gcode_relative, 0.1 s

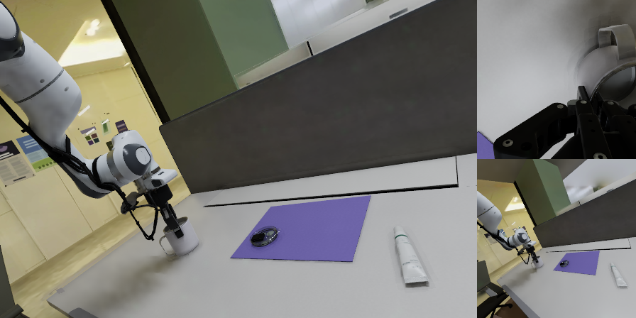R 534 310 77, 0 0 -100, 59 81 -1, 9. Camera 111 -434 382, 72 66 -20, 55 -73 -40

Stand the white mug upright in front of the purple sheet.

G91 G1 X-0.9 Y-0.9 Z3.6 A0.0 B0.0 C0.0 S0.3
